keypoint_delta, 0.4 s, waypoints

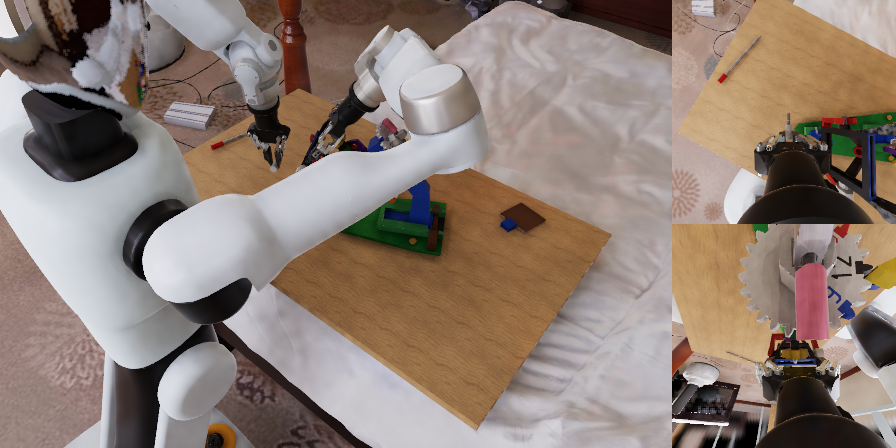R -49 719 970, -58 80 14, -23 0 -97, 88. L -140 797 1017, 5 99 13, 98 -3 -19, 16. Camera 1003, 0 70 72, 100 0 0

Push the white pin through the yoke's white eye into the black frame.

R500500500491500460510500540 L510447337488498519519497514
